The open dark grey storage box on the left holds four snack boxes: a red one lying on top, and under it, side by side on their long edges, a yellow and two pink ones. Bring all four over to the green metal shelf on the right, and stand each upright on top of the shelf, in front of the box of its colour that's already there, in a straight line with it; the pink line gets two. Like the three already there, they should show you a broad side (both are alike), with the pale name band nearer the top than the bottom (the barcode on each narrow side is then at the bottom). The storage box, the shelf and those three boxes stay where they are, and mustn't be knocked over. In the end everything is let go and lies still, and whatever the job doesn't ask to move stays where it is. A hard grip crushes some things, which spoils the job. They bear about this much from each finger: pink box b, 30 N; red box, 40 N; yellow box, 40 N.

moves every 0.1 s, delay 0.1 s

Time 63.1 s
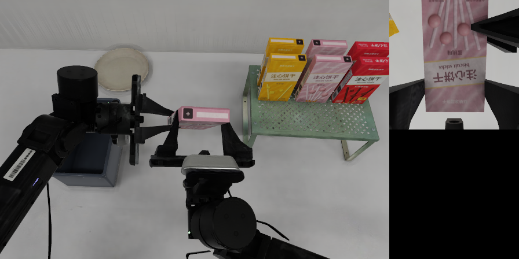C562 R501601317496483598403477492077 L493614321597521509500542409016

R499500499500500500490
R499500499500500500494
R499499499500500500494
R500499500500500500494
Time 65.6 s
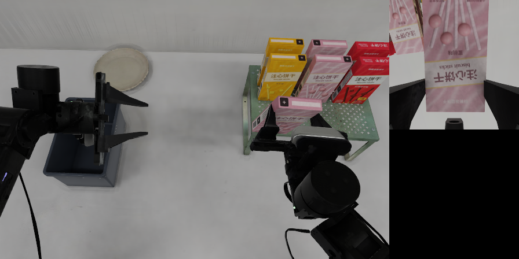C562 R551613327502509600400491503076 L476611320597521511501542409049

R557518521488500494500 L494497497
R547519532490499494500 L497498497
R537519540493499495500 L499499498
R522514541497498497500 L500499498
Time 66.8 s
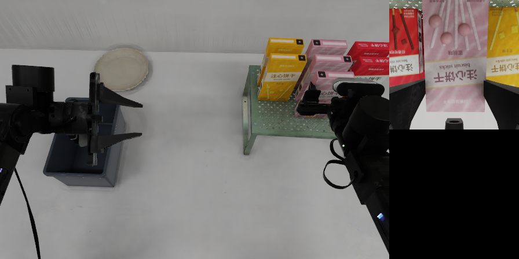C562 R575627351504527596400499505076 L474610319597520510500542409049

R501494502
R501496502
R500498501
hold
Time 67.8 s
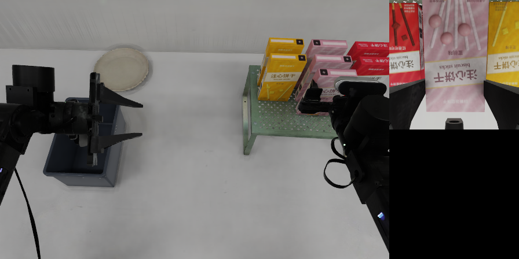C562 R576626352505525597400499506076 L475610319597520510500542409049

R501505499
R501505499
R501506499
R500506499
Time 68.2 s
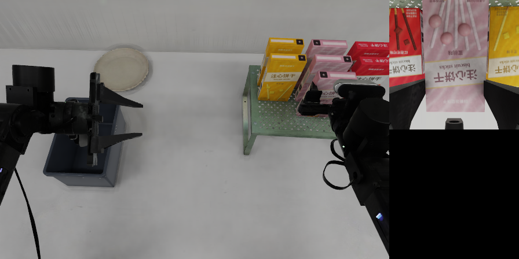C562 R576628352506524597400499506076 L475610319597520510500542409049

R500505499
R500505499
R500505499
R500505499
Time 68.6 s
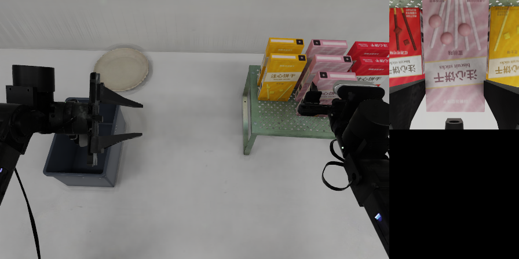C562 R576628352506523597400500506076 L475610319597520510500542409049

R500505499
R500505499
R500504499
R500504499
R500504499
R500504499
R500504499
R500504499
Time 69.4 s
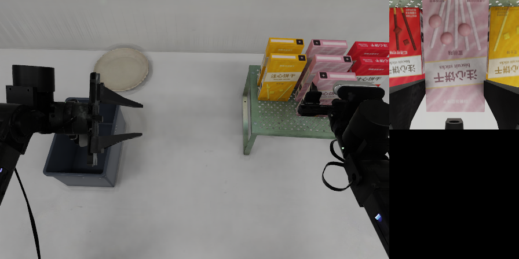C562 R576628352505523597400500505076 L475610319597520510500542409049

R500504499
R500500500500500500500
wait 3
R500500500500500500514
R500500500500500500513
R501499500501500500508
R501491502503500500500
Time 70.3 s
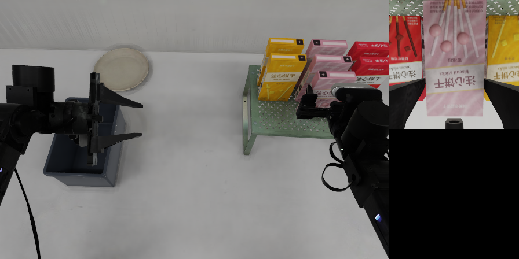C562 R576630351505527596400500505088 L475610319597520510500542409049

R500491502503500500500
R499492501
R498495490
R498495479
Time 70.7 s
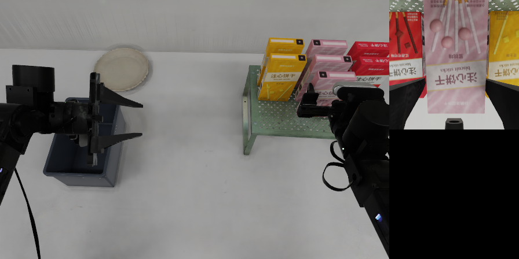C562 R576629351505525597400500505088 L475610319597520510500542409049

R498495465
R498498456
R502500448
R505503444
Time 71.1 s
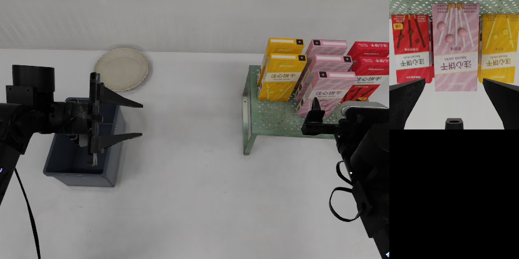C562 R576626334505522597400500505088 L475610319597520510500542409049

R507505450
R508506457
R506506468
R503507476
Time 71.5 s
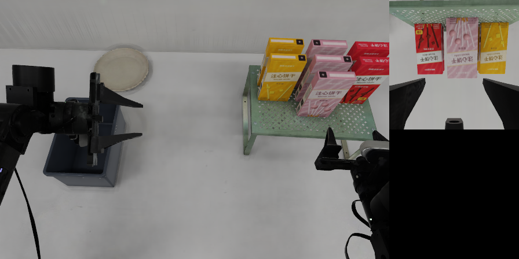C562 R579625319506522597400499507088 L475610319597520510500542409049

R501505488
R500504495
R499503499
R498502499
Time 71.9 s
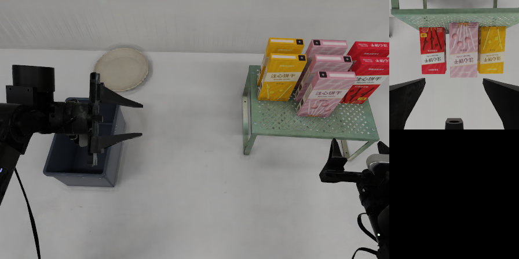C562 R580626314506523597400499506088 L475610319597520510500542409049

R499501499
R499502499
hold
hold
hold
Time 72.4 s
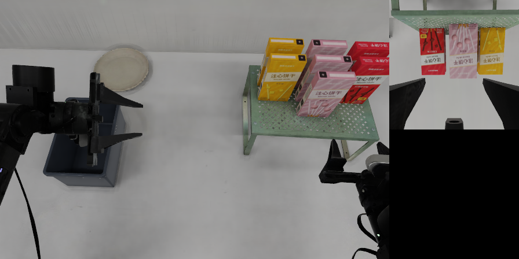C562 R580627314505523597400499506088 L475610319597520510500542409049

hold
hold
hold
hold
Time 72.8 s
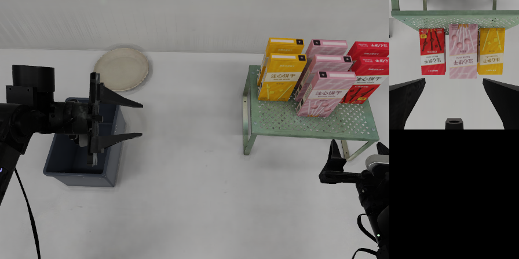C562 R579627314505523597400499506088 L475610319597520510500542409049

hold
hold
hold
hold
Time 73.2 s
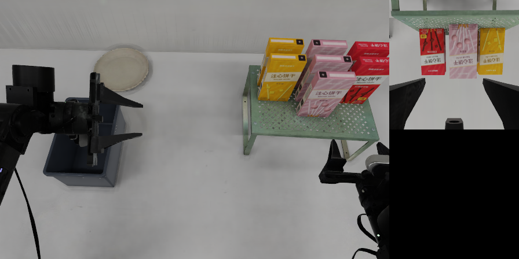C562 R579627314505523597400499506088 L475610319597520510500542409049

hold
hold
hold
hold
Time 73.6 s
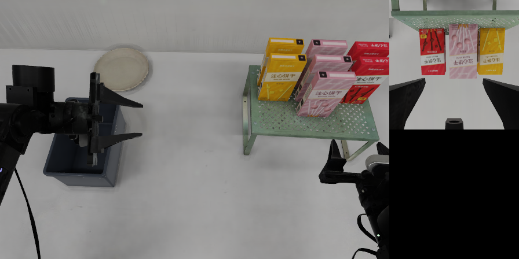C562 R579627314505523597400499506088 L475610319597520510500542409049

done
